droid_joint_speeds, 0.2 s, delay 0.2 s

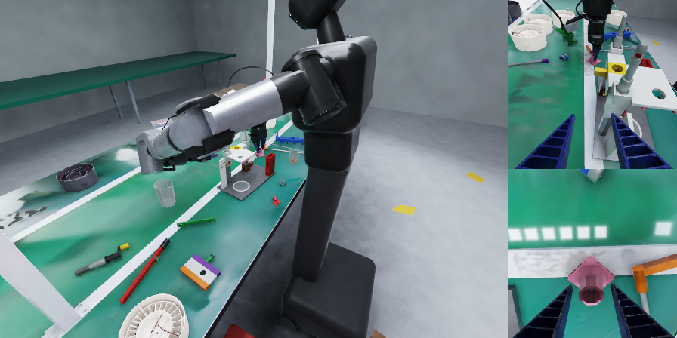R joints -63 -51 74 -90 -73 71 -35, 350 -199 29, 0 0 -100, 0 -100 0, 49. L joints -60 58 -76 -52 -17 -76 21, 391 152 170, -9 -92 -39, -99 5 13, 46. Camera -163 769 644, 41 -72 -56, -87 -50 0

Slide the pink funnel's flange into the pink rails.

[0.00, -0.01, 0.00, -0.01, 0.00, 0.00, 0.00, 1.00, 0.00, 0.00, 0.00, 0.00, 0.00, 0.00, 0.00, 0.56]
